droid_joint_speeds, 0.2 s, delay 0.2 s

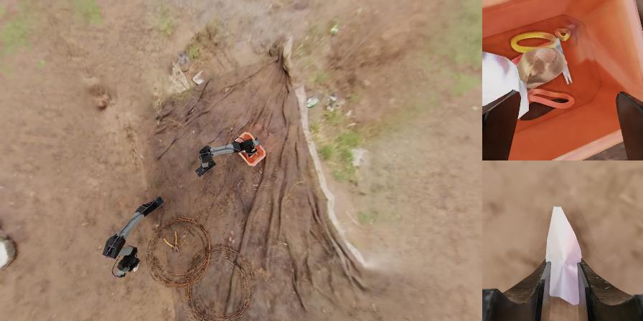R joints -53 141 71 41 -2 1, 344 -753 40, 55 -68 -49, -78 -62 -3, 19. L joints 71 105 84 -25 2 -8, 166 764 256, 26 64 -72, 96 -25 12, 79. Camera 384 466 1497, -16 12 -98, 61 79 0

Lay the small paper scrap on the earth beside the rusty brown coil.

[0.00, 0.17, 0.07, 0.09, 0.00, -0.01, 1.00, 0.20, 0.12, 0.16, -0.12, -0.08, -0.14, 0.09]
